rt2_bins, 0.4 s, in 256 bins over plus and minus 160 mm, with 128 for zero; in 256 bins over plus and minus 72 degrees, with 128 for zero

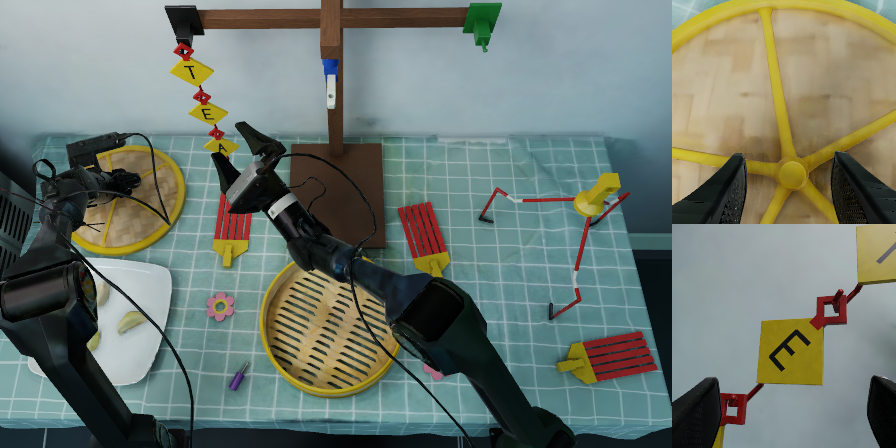R 473 176 239, 76 61 22, 30 -63 71, 73. L 489 453 64, 48 16 -86, 30 -95 -1, 42. Camera 0 -10 949, 41 1 -91, 0 -100 -1

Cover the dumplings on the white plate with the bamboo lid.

0 128 128 128 128 128 128 71 128 128 128 128 128 128 147
